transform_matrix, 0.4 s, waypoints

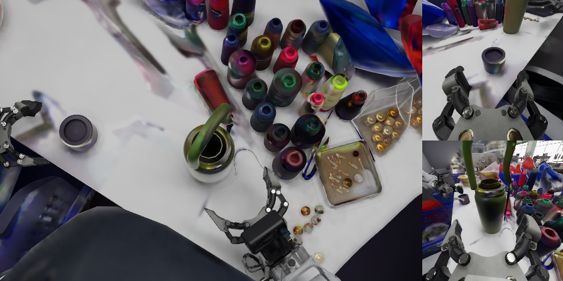R 292 -4 136, 42 91 0, 91 -42 -1, 120. L 201 371 53, 63 -74 -23, -76 -65 0, 102. Camera 198 -12 1013, 16 9 -98, 50 -86 0
right matrix: 0.008 0.907 0.421 0.292 -0.004 -0.421 0.907 -0.004 1.000 -0.009 0.000 0.136; gripper: 0.120
left matrix: 0.146 -0.760 0.634 0.201 -0.174 -0.650 -0.739 0.371 0.974 -0.003 -0.227 0.053; gripper: 0.102

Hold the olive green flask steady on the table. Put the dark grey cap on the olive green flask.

right matrix: 0.000 0.908 0.420 0.297 0.000 -0.420 0.908 0.007 1.000 0.000 0.000 0.130; gripper: 0.114
left matrix: 0.144 -0.765 0.627 0.205 -0.176 -0.644 -0.745 0.365 0.974 -0.003 -0.227 0.047; gripper: 0.091
